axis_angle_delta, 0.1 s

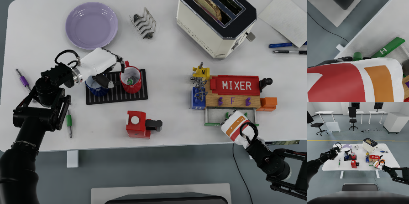R 335 -236 32, 0 0 -100, 71 70 0, 19, tips -50 110 195, -57 152 213, -55 106 159, -75 108 152, -96 111 146. L 510 129 130, -28 -74 -61, 92 -38 4, 30, tips 34 110 188, 39 174 197, 42 129 142, 58 138 132, 77 146 123. Camera 166 35 1075, 26 -1 -97, -3 -100 0

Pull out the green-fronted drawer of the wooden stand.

right position: -1.9 0.1 0.0; rotation: 0.72 0.61 -0.32 0.1; gripper: 0.9; thumb: 0.0 0.0 0.0; index: 0.0 0.0 0.0
left gripper: 2.9; thumb: 0.0 0.1 0.0; index: 0.0 0.0 0.0; ring: 0.0 0.0 0.0
